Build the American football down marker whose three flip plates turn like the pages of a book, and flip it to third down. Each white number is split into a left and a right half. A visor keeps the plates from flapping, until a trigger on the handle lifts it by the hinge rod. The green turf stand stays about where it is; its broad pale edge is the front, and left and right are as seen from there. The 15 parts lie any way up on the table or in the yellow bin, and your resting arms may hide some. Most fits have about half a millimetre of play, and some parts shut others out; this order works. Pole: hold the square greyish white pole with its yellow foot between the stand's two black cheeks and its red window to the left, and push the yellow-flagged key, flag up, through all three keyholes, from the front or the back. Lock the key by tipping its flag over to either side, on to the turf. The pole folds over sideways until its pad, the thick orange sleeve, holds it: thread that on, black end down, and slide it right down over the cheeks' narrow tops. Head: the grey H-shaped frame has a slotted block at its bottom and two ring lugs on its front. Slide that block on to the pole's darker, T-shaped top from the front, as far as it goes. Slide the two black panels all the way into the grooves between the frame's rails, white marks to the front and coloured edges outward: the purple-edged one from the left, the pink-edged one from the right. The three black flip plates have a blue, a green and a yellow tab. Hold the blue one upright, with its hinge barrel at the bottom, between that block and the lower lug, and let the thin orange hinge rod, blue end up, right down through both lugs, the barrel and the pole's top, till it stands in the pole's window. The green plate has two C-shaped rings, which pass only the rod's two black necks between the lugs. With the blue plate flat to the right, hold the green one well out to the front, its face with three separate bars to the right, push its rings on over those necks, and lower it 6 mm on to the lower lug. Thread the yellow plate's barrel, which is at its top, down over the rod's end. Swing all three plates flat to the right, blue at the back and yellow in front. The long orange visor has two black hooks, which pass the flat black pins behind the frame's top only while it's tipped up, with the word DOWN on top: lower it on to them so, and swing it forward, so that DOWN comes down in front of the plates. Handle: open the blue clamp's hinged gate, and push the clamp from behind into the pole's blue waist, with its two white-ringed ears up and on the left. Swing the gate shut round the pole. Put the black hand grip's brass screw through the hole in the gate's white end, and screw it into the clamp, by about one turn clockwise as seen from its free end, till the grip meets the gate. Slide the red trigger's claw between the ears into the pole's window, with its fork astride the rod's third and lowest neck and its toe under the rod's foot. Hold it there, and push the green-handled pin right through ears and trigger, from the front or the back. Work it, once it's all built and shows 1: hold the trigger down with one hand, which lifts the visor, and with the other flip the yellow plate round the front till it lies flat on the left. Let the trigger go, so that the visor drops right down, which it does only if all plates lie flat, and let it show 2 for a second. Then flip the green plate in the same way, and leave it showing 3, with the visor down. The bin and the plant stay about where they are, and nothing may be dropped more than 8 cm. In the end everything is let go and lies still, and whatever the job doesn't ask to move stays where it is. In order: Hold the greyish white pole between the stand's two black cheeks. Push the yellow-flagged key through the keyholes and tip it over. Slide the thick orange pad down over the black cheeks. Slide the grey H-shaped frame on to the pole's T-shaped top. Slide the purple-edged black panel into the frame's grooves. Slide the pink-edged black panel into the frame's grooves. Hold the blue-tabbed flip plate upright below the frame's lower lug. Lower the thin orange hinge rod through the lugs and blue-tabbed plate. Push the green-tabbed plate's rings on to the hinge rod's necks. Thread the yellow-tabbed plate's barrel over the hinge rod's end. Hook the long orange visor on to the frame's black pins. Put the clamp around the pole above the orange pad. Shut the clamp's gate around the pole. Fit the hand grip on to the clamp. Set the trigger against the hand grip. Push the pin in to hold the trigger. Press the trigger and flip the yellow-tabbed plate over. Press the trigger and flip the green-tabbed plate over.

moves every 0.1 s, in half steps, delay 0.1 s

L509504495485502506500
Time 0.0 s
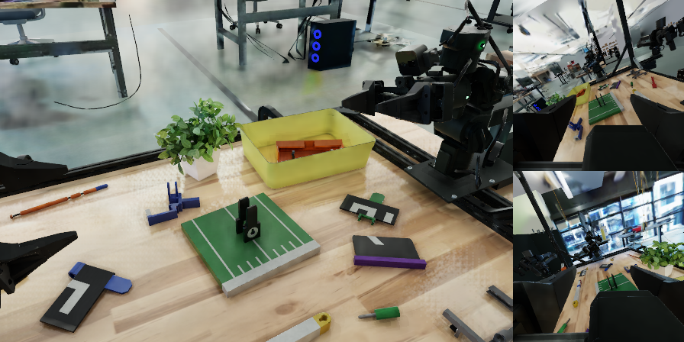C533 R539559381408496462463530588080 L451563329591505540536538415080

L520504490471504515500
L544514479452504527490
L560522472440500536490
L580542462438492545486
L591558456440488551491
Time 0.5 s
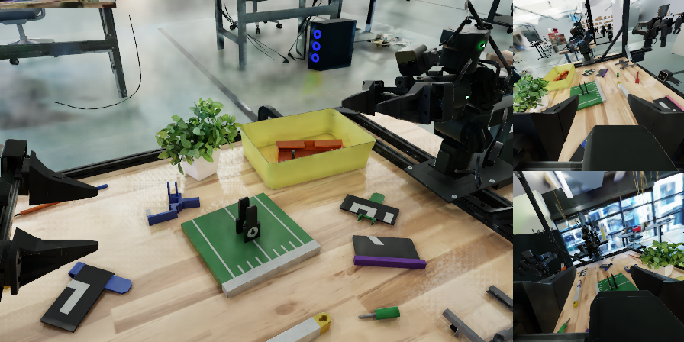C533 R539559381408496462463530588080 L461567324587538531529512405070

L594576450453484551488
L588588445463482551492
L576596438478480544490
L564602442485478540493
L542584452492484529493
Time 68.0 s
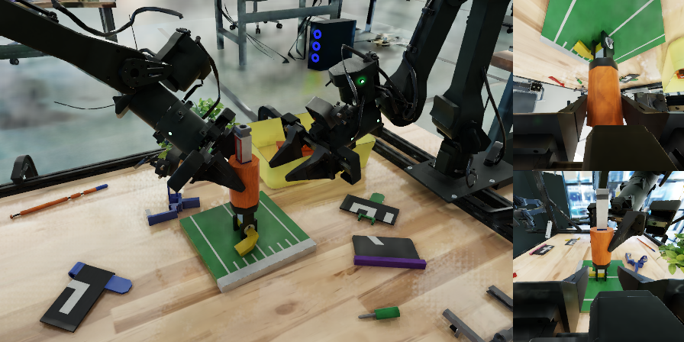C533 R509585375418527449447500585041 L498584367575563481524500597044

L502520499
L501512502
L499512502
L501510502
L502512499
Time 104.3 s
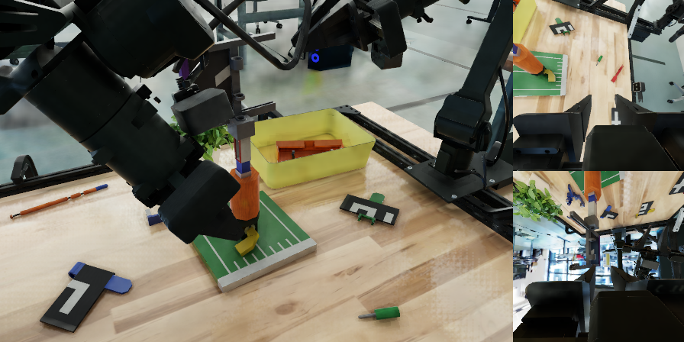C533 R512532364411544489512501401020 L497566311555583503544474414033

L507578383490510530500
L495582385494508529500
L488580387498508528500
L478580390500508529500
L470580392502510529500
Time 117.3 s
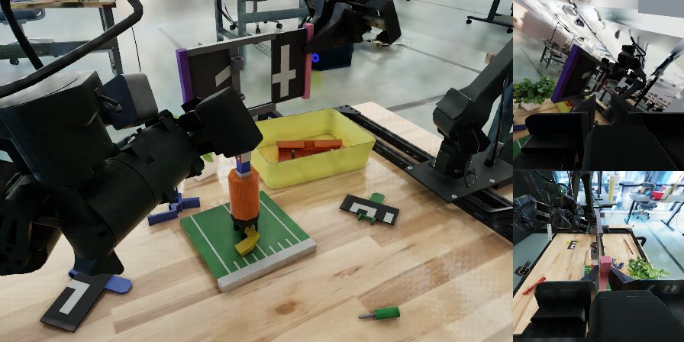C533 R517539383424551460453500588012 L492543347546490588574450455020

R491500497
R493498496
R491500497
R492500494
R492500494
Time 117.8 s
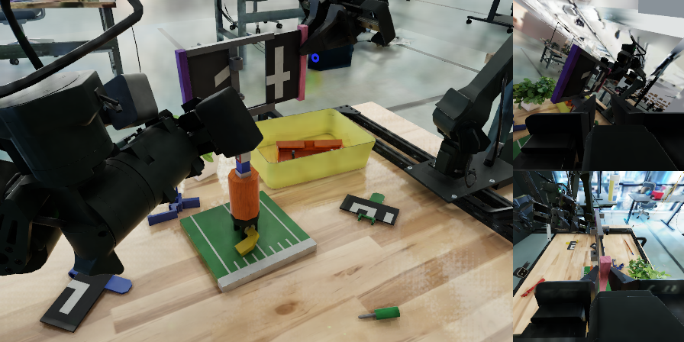C533 R515539382424552460453500588012 L492543347546490588574450455020

R491498497
R491498497
R493500496
R492500494
R492500494
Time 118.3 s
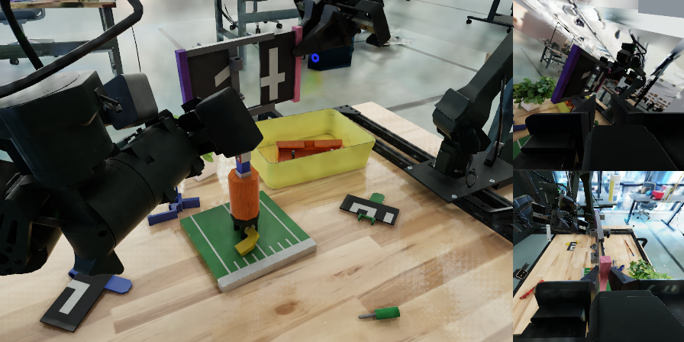C533 R513539381424552460453500588012 L492543347546490588574450455020

R490500495
R491500497
R491500497
R491498497
R492498494
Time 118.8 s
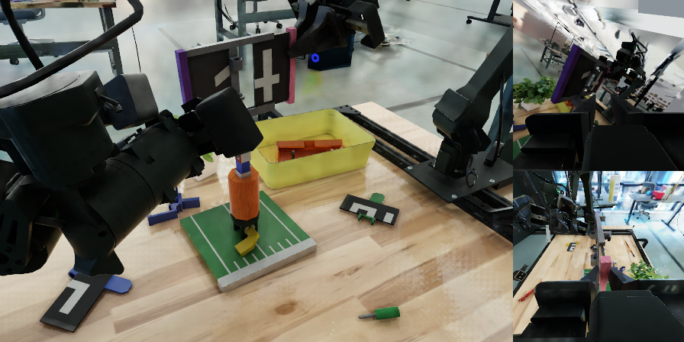C533 R511539380424552460453500588012 L492543347546490588574450455020

R493500496
R493500496
R490498495
R490500495
R493500496
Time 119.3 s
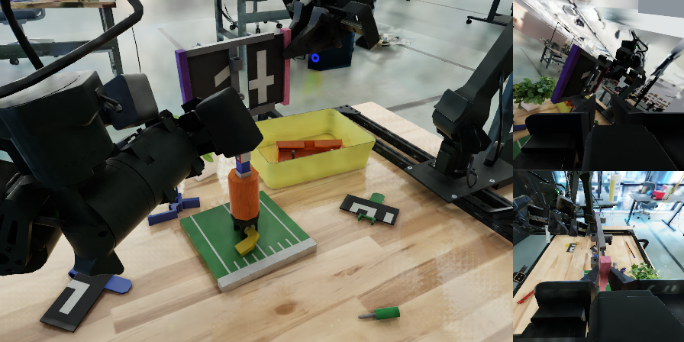C533 R509539378425552460453500588012 L492543347546490588574450455020

R493500496
R490500495
R491500497
R493500496
R493500496
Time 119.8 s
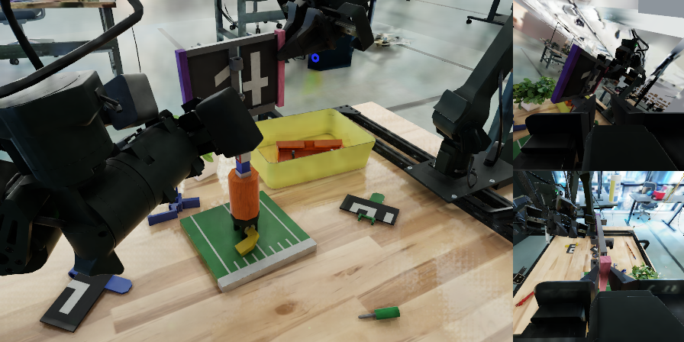C533 R507539377424552460453500588012 L492543347546490588574450455020

R492498494
R490498495
R491498497
R500500500
R500500500
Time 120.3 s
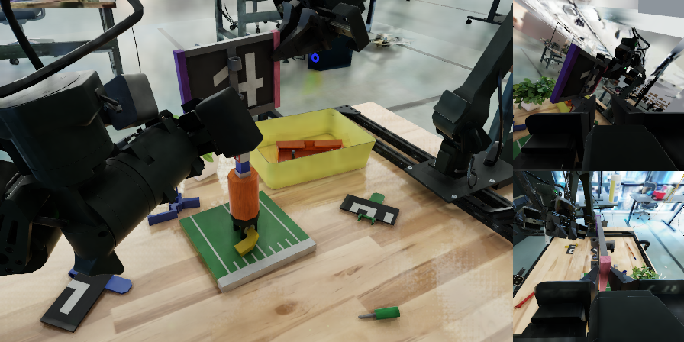C533 R505539376425552460453500588012 L492543347546490588574450455020

hold
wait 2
L483474507505506511500
L468448512511514522500
R500500500500500500517 L429438508515526537500
R500502500500500500517 L401438502518536547500
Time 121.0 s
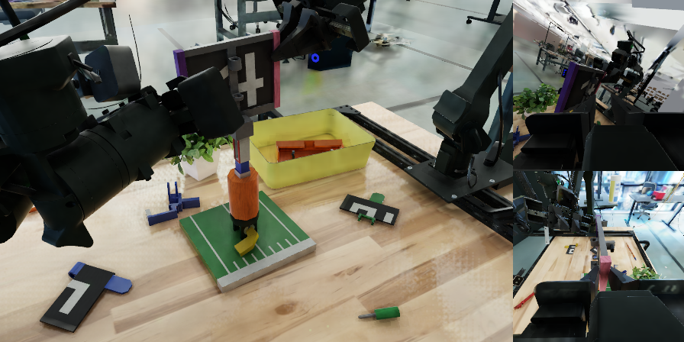C533 R505539376424552460453500588013 L485535349556492583575462446020

R515490508500500500514 L382474482514540548500
R532478516 L379504465512540547500
R539474520 L387540448508536541500
R537476518 L391556440504534536500
R537510504494510493500 L406574434502534529500
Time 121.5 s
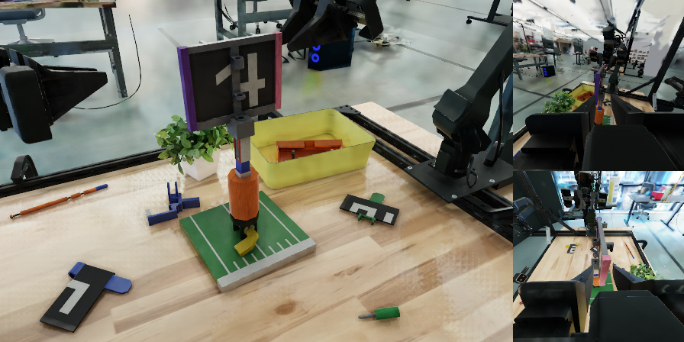C533 R512535380424552460453500589027 L456536340579512560561494421020

R538540489488522487500 L415582431500532527500
R532580466486536473506 L439572441500526521500
R526602453490546465506 L454552455500518513500
R505598432510542464507 L479528477500508506500
R484586417527532463500 L494508493
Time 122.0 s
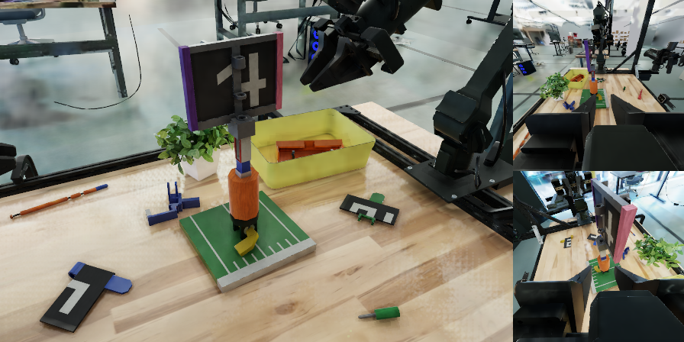C533 R518551372427564476479512597033 L441549328587523544545500411020

R465568408536520475506
R455562405537514485505
R439556412529512498506
R428554417521512506500
R416558427510512514505
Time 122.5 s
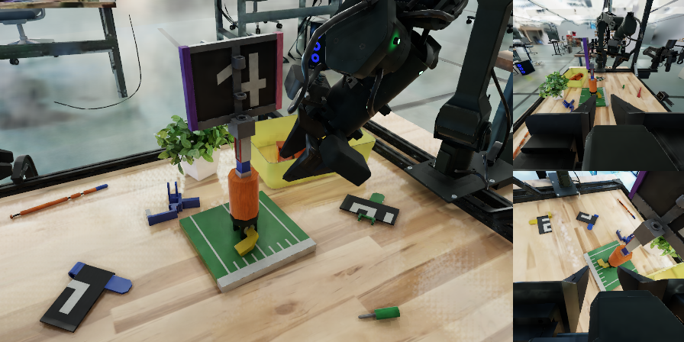C533 R506571348435576509496485599042 L441550327587523544545501411020

R412558434505512517500
R404564449501514518505
R402566458497514520500
R397568474494516523500
R395568483491518526500
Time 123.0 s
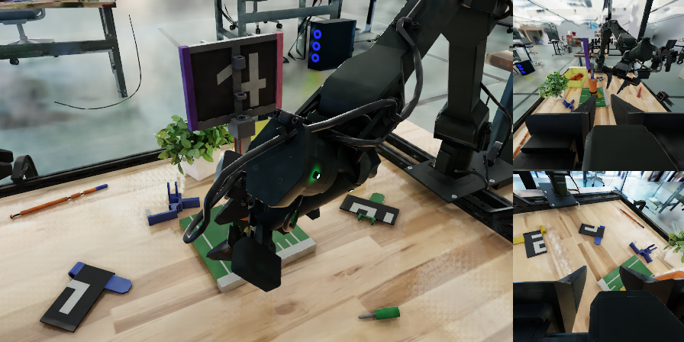C533 R482588335425564517510485598048 L441550327587523544545501411020

R396568499489518526505
R397568512489518526505
R418554520492516521500
R441538519492512517500
R471516508497506509500
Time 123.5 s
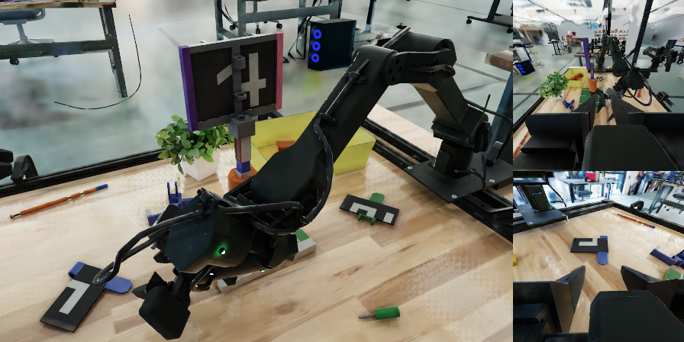C533 R462603338417551524525496597052 L441550327587523544545501411020

R490504503
hold
hold
hold
hold
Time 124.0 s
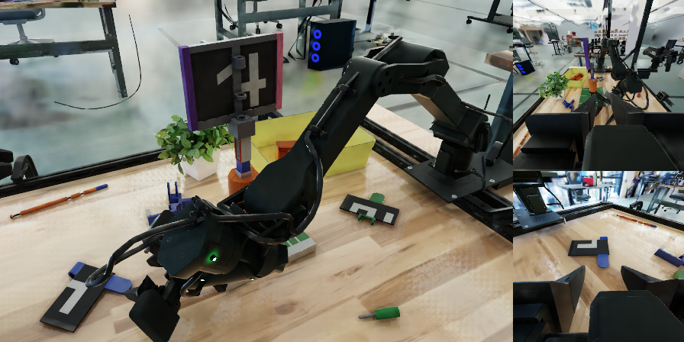C533 R459604338416549525527497596053 L441550327587523544545501411020

R479510508
R460522514
R453528516
R455526515
R473514508
R491506505
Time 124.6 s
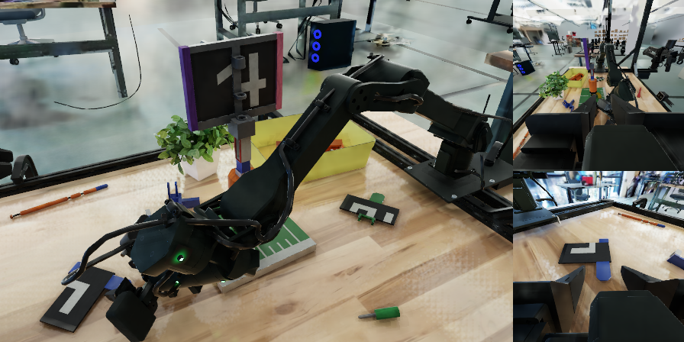C533 R450610342417549525527497596053 L441550327587523544545501411020

hold
hold
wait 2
R496502501
R494504500502498499500
R490504501
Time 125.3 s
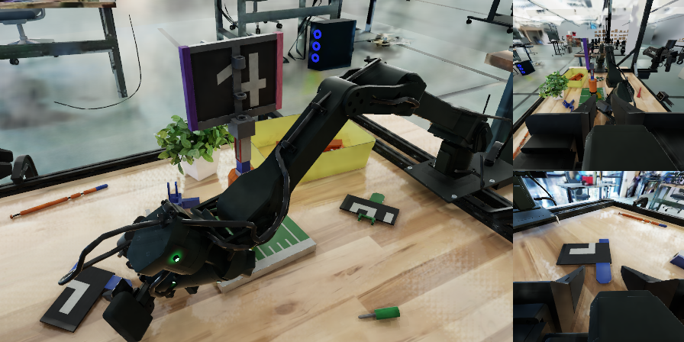C533 R449610342416549524527497596053 L441550327587523544545501411020

R495504504
R496504501
R496506501
R496506499
R499508502
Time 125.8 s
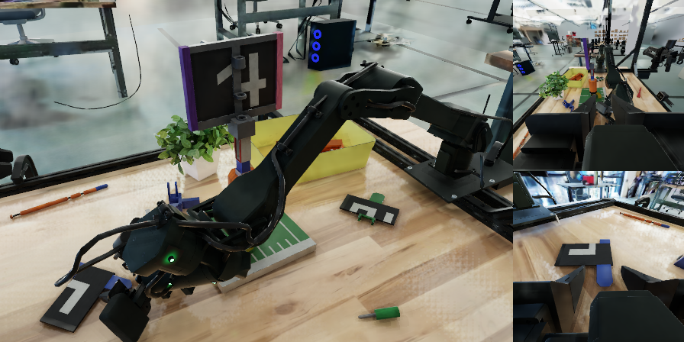C533 R448611342416549524526497596053 L441550327587523544545501411020

R500506500
R500508500
R500506500
hold
hold
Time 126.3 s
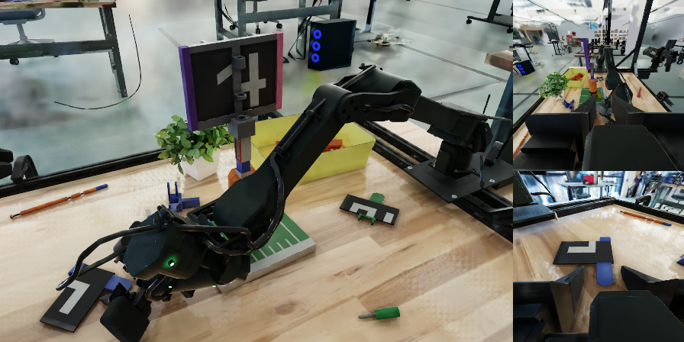C533 R448612342416549524526497596053 L441550327587523544545501411020

hold
R500500500499500498460
R500500500499500498460
R501500502500500500460
R499498498500500500477
R500500500500500500478
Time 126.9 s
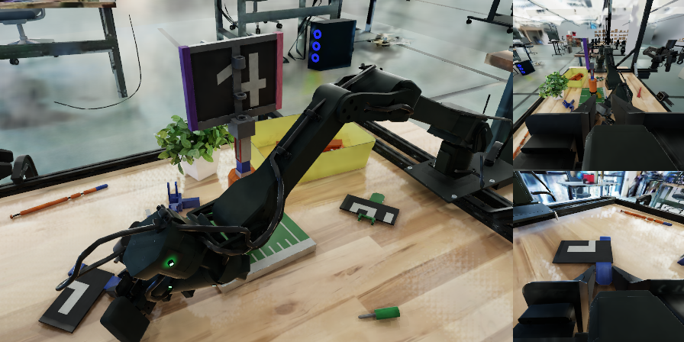C533 R448612342417550524526496597023 L441550327587523544545501411020

R500502500500500500478
R501500502
hold
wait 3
R502472499 L503500516500496513500
R504446499 L506496534499490525500
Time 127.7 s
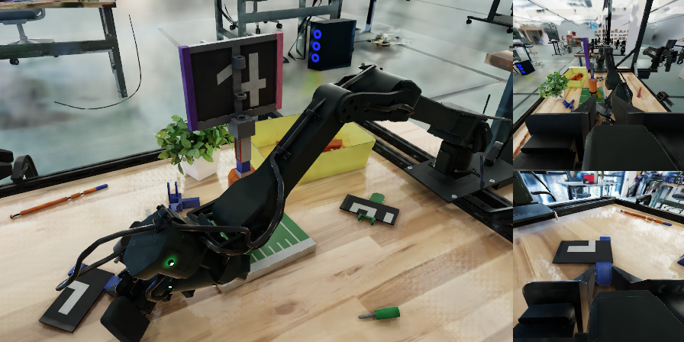C533 R448612342417550524526496597023 L441550328586525544546501411020

R529424485492500500490 L511498572496482545505
R556418471484502501490 L515504600495480560505
R582420466479502500490 L512516619489480562506
R595422468477502499490 L509526622485484556500
R604422478475500499490 L498542621481486547505
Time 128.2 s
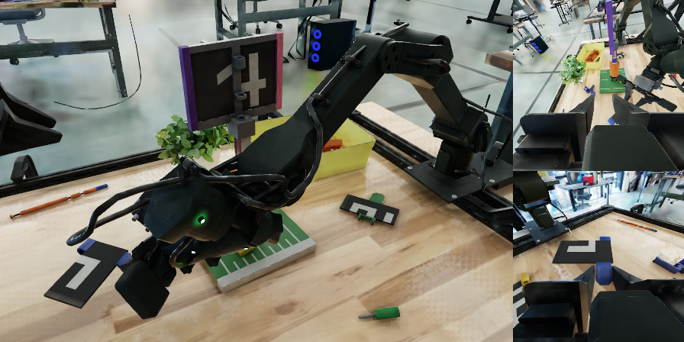C533 R463591336417553519527508596023 L444553353556564552555519418027

R606424485473500500490 L493548619479490542500
R608430498470500498490 L481556612477492534500
R609432508470500498490 L477562607474492531500
R612438519468498497490 L467570599474494526500
R612442527465498496490 L463574594473494522500
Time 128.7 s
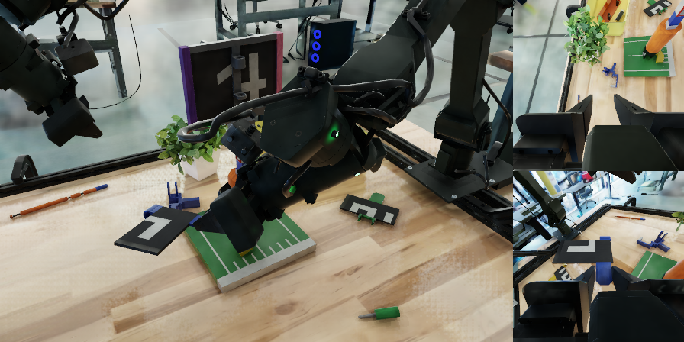C533 R487574335417556507527529592023 L441567378532586539555518418030

R613448536463496494490 L453582587474494518506
R612454542461494495490 L448586580473496516506
R612460548455488496490 L443590569473496514505
R610466555451484498490 L441590561474496510500
R608470554444476502490 L450572544479496506500
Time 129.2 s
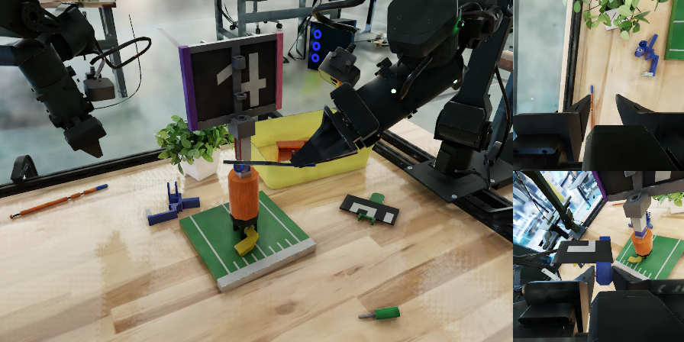C533 R518560347420556478523562575023 L426592399516597516557504418036

R606472550439470505490 L463556530485498505500
R574478541432472510490 L484526515492500502500
R545484533426476511490 L495508506
R494482543424484512490
R457480559426490511490
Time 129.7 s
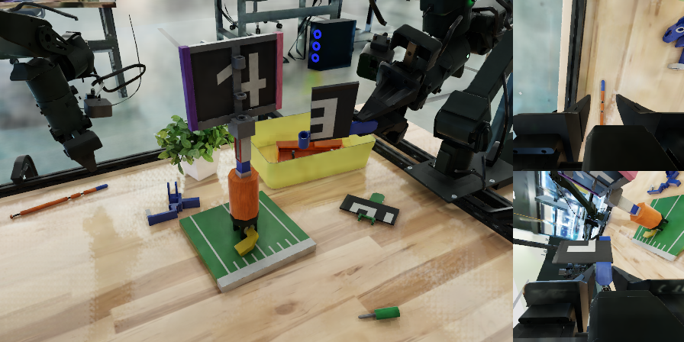C533 R532555358425524438506595529023 L422599403514599509557499418036

R441482567446498508490
R441488567464502504490
R445492539482502503490
R451496512495500504490
R474496497
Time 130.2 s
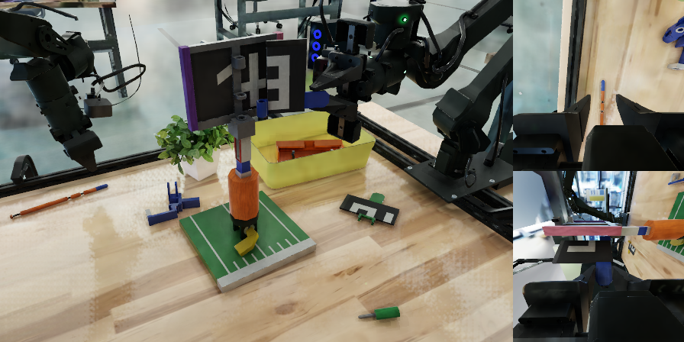C533 R518552370425501434502600499023 L422599403514599509557499418036

R491498498
hold
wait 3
L505520503
L512546505500502500500
L513556509
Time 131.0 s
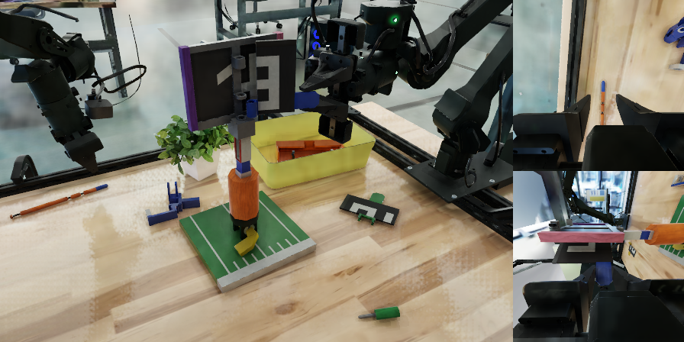C533 R517552370425501434501600500023 L422601403514598509557499418036

L512554507500504500500
L507530504
L502512499
hold
hold
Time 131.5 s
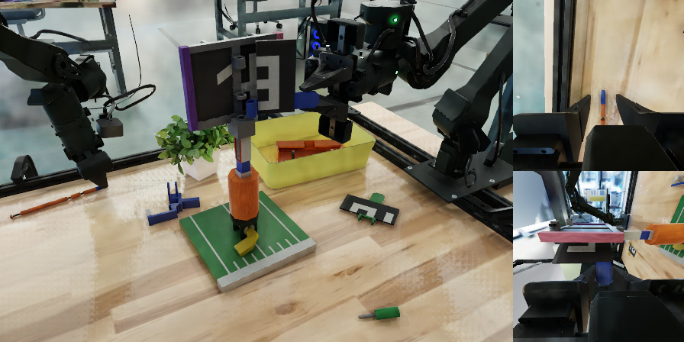C533 R517552370425501434501600500023 L424610404515598509556499417036

L500504500
L500510500
L501512502
L501510502
L502508499
L502508499
L500508500
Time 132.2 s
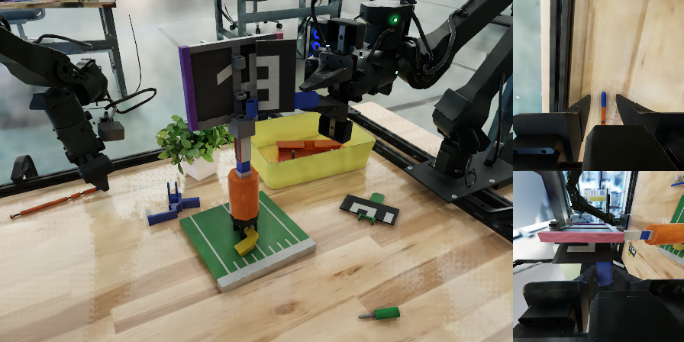C533 R517552370425501434501600500023 L424612404515598509556499417036

L500508500
L500506500
L500500500
hold
hold
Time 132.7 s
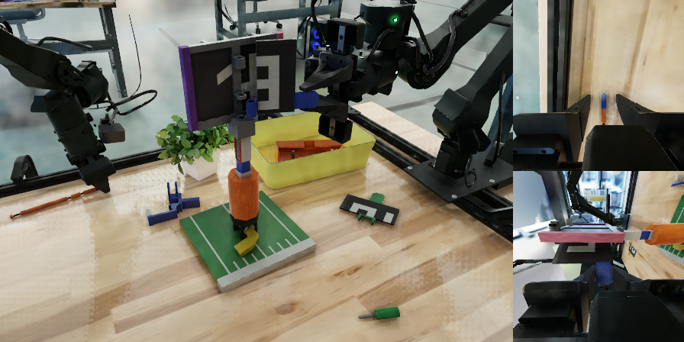C533 R517552370425501434501600500023 L424613404515598509556500417036

hold
hold
L499500502
L501500502500500500464
L500500500500500500463
L500500500500500500476
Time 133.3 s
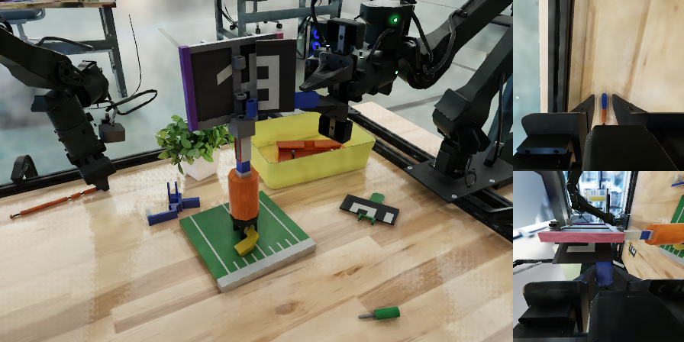C533 R517552370425501434501600500023 L424613405515598509556500417016

L500502500500500500493
L500500500500500500493
L500500500500500500493
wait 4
L500474500
L500446500
L509422510519502501493
L516412520535504500493
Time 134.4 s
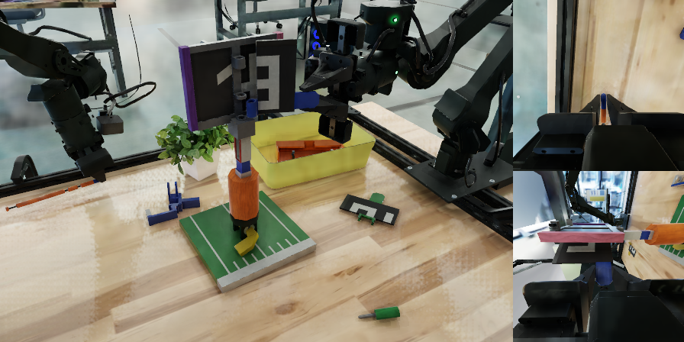C533 R517552370425501434501600500023 L425606405515598510555500417008

L527402529550504500493
L534398532556504500493
L542396529558504500493
L543396527556502498493
L545396518551500495493
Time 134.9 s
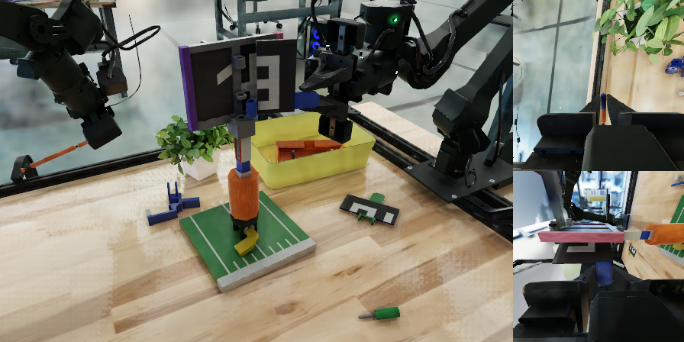C533 R517552370425501434501600500023 L434580412516582554551540424008

L548396515548500494493
L548396509544500493493
L552396506543500490493
L554396499540500488493
L553400495538498487493
